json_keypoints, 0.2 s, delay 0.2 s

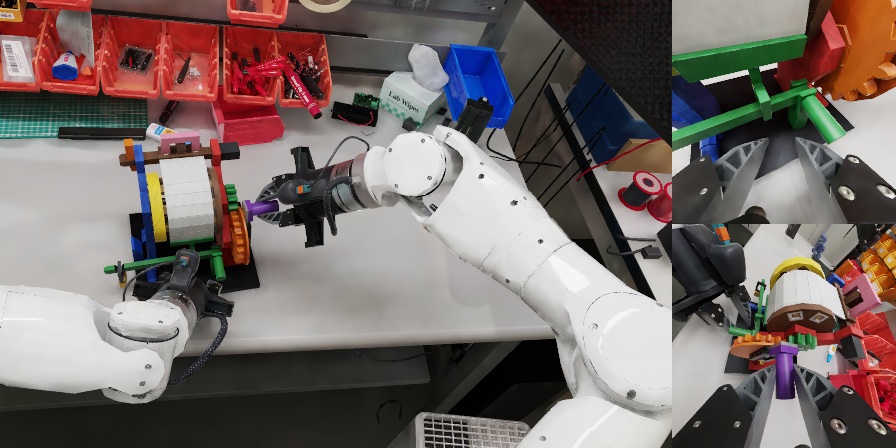R 535 -31 150, 21 68 -71, 83 26 50, 19. L 462 64 22, 72 -13 -68, -16 -99 2, 30. Camera -15 -8 858, 60 -15 -79, 0 -98 18
{"right": {"points": [509.1, -111.7, 235.1, 518.5, -35.5, 140.8, 550.8, -25.6, 160.1]}, "left": {"points": [375.4, 80.0, 103.0, 458.0, 39.3, 22.1, 466.1, 89.0, 21.0]}}

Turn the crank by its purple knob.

{"right": {"points": [517.4, -110.0, 230.8, 529.7, -33.3, 137.8, 557.7, -25.1, 154.3]}, "left": {"points": [372.3, 82.0, 96.4, 453.2, 42.6, 13.2, 461.1, 91.7, 12.4]}}
